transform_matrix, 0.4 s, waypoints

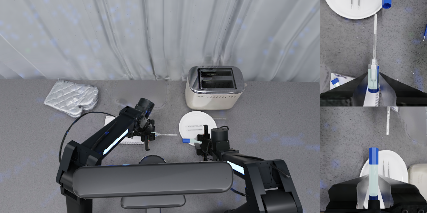R 334 -184 68, 52 33 -79, 85 -7 53, 17. L 366 8 105, 5 -27 -96, -100 1 -6, 18. Camera 70 -19 929, 47 -1 -89, -6 -100 -2
right matrix: -0.120 0.845 0.521 0.334 0.942 -0.068 0.329 -0.184 0.313 0.530 -0.788 0.068; gripper: 0.017
left matrix: -0.024 -0.998 0.053 0.366 -0.962 0.009 -0.273 0.008 0.272 -0.058 -0.960 0.105; gripper: 0.018

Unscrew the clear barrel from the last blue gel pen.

right matrix: -0.044 0.971 0.233 0.309 0.947 -0.034 0.321 -0.176 0.319 0.235 -0.918 0.055; gripper: 0.000
left matrix: -0.024 -0.998 0.053 0.366 -0.962 0.009 -0.273 0.008 0.272 -0.058 -0.961 0.105; gripper: 0.000
